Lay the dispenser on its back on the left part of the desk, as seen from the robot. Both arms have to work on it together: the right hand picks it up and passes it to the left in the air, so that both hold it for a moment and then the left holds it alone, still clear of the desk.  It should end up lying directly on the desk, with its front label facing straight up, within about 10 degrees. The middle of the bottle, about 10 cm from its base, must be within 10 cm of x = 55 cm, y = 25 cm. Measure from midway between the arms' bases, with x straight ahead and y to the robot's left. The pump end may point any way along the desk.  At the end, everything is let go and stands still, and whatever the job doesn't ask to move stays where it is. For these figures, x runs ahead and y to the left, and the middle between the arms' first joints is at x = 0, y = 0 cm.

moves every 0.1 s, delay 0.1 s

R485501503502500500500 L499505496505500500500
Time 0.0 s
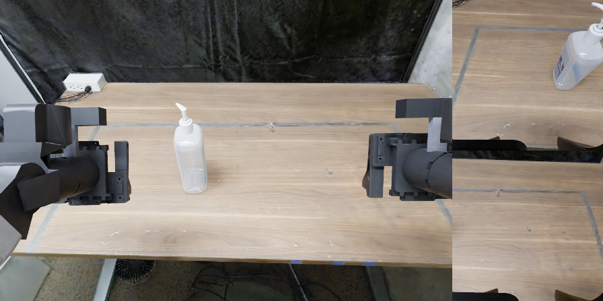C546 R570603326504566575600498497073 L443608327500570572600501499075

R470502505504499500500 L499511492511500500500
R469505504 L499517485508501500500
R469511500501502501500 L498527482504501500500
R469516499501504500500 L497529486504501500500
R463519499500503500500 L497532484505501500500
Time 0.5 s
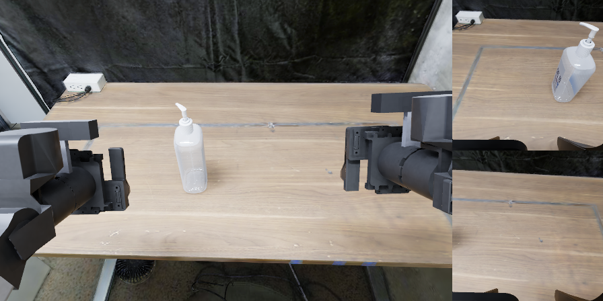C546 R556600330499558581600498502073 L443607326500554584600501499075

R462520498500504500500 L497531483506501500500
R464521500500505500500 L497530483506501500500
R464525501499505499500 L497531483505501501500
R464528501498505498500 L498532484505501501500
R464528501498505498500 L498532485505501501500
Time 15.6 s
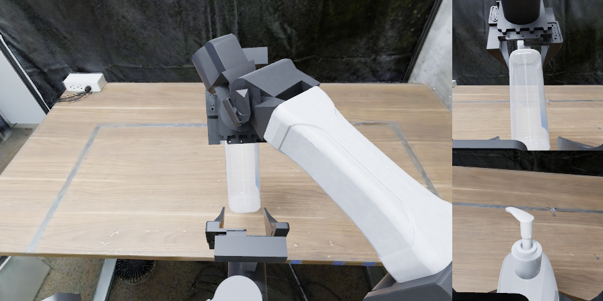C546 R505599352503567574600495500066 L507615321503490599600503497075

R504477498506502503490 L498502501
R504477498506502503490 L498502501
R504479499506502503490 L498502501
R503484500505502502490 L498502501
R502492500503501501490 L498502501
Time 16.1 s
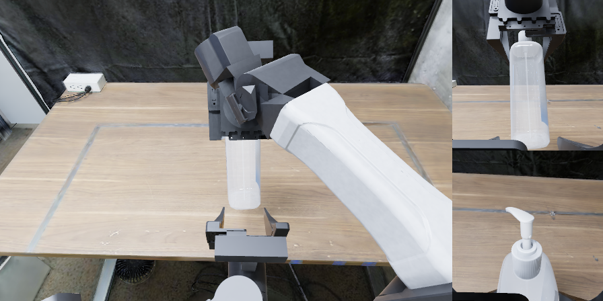C546 R506593351502564577600499499066 L507615321503490599600503497075

L498502501
R499504501 L499502501
R499504501
R500503501
R499503501
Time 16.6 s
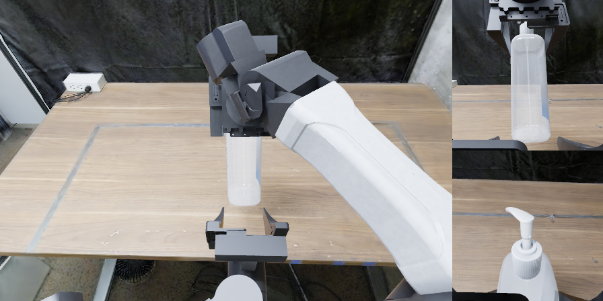C546 R506592351502563577600499499066 L507616321503490599600503498075

R499503501
R499503501 L501497509501499499500
R500503501 L503493519502498497500
R500503501 L503491528502498497500
R500503501 L504491530
R500502501 L505494521501503498500
R500502501 L507496517501504498500
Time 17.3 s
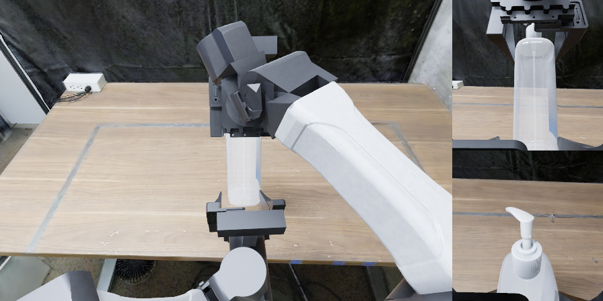C546 R506592351502563577600499499066 L505614332496489599600502504075

R500502501 L508496516501504498500
R500503500 L506496518501504498500
R500503500 L505496515501503498500
R500503500 L504497510500503498500
R500503499 L504498508
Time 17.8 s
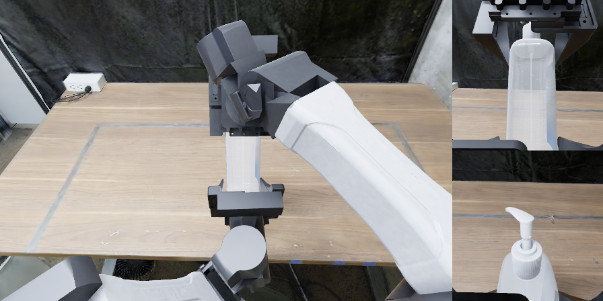C546 R506592351502563578600500498066 L507613337498489599600501502075

R500503499 L504498508
R501503500 L504497509
R501503500 L504497509
R501503499 L504498509
R500503499 L504498506
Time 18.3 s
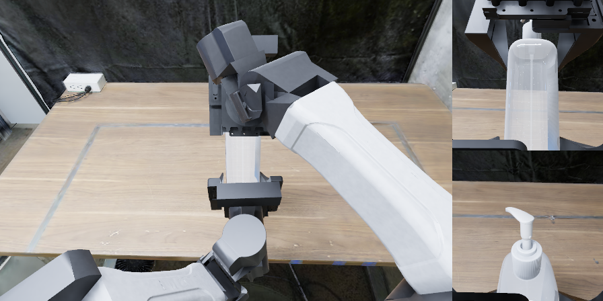C546 R506592351502563578600500498066 L506613341498490599600501502075

R501503499 L504499503
R501504500 L504500501
R501503499 L504500501
R501504499 L504500501
R501504499 L504500501
R501504499 L504499501
R501503499 L504499500
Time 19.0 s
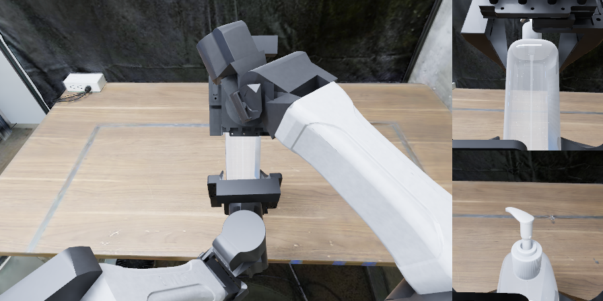C546 R506592351502563578600500498066 L507613342498490599600500502075

R501503499 L503499500
R500502499 L502499500
R501502500 L502499500
R501502500 L502499500
R500502500 L502499500
R500502500
R500502500
R500502500
R501502500
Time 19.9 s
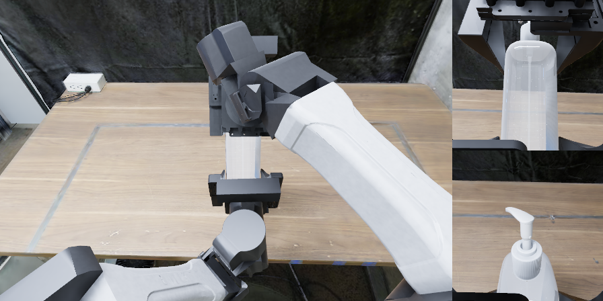C546 R506592351502563578600500498066 L507612342500489599600500500075

R500502500
R500502500
R500502500
R500502500
R500502500
R501502500
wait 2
L500500500500500500460
L500500499500500500460
L500500499500500501460
L500500499500500501460
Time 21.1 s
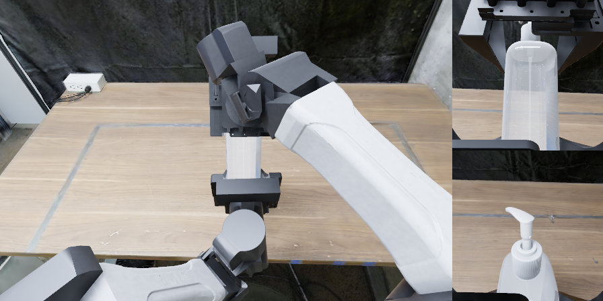C546 R506592351502563578600499498066 L507612342500489599600499500066

L500500499501500501460
hold
hold
hold
hold
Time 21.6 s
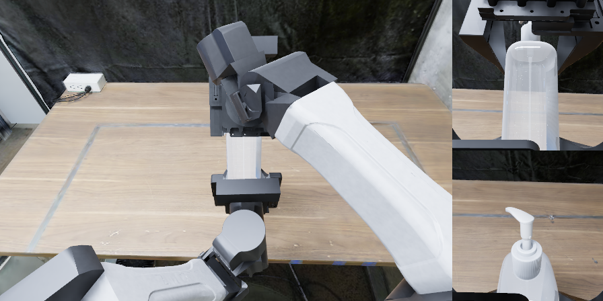C546 R506592351502563578600499498066 L508612342500489599600499500066

hold
hold
hold
hold
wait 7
R499501500499500500514
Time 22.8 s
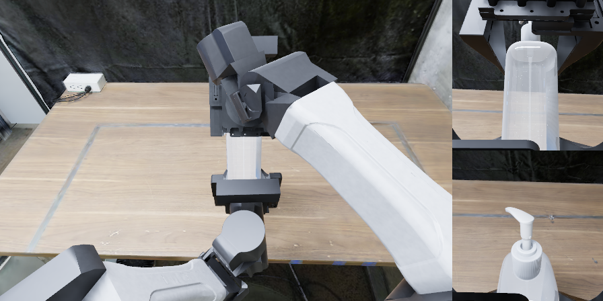C546 R506592351502563578600499498066 L507612342500488599600499500066

R500501500499500500509
R500501500500500500509
hold
L502496501500500496490
L502495501500500495490
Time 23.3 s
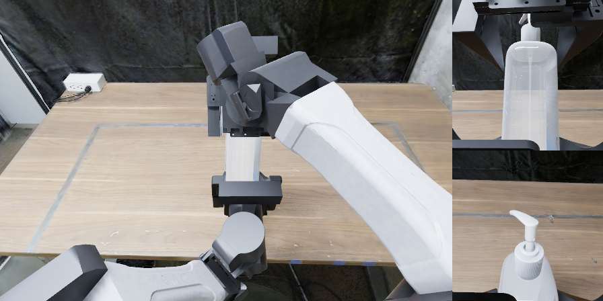C546 R506592351503563578600499498075 L507614342500490599600505501066

L502494501501500495490
R499492488 L502491501502500494490
R500483476 L502492501502500494490
R501481475 L502492501502500494490
R499474472 L502491501502500494490
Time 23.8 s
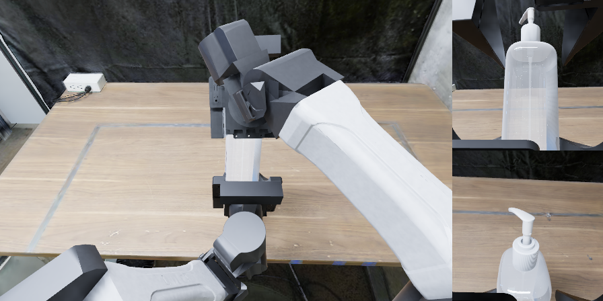C546 R508590347504564577600496498075 L507615342500491600600506500066

R500471470 L502492501502500494490
R502468467501501503500 L502492501502500494490
R506465468503501504500 L491492507502500494490
R510465469503502504500 L480493512502500494490
R515468470503502504500 L471493516502500494490
